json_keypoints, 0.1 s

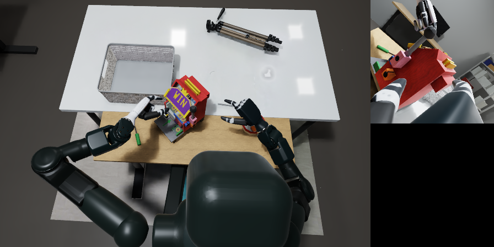R 477 -87 239, 23 97 -5, 65 -12 75, 64, tips -25 35 215, -19 114 209, -28 67 143, -46 80 131, -69 90 130. L 476 163 265, 45 -84 -32, 84 52 -18, 54, tips 4 54 219, -1 126 214, 16 73 152, 34 84 140, 58 94 142. Camera 22 49 1137, 39 3 -92, 3 -100 -1
{"right": {"points": [449.0, -203.9, 245.1, 449.4, -82.3, 207.9, 504.3, -92.3, 270.8], "thumb": [-24.9, 35.0, 214.9], "index": [-19.2, 113.8, 209.4], "middle": [-27.9, 66.7, 143.1], "ring": [-45.7, 79.9, 130.7], "little": [-69.2, 89.8, 130.0]}, "left": {"points": [421.8, 263.0, 303.2, 506.4, 181.8, 258.4, 444.9, 143.7, 271.9], "thumb": [3.8, 53.9, 219.1], "index": [-0.8, 126.1, 214.3], "middle": [15.7, 73.0, 152.4], "ring": [34.1, 84.2, 140.4], "little": [58.1, 94.3, 142.3]}}

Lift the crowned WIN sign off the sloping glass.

{"right": {"points": [462.4, -207.6, 271.5, 463.8, -91.5, 223.5, 507.2, -90.9, 284.1], "thumb": [-25.7, 38.8, 215.2], "index": [-19.8, 111.5, 209.4]}, "left": {"points": [441.5, 229.1, 340.2, 525.3, 156.0, 283.0, 466.6, 117.3, 290.0]}}
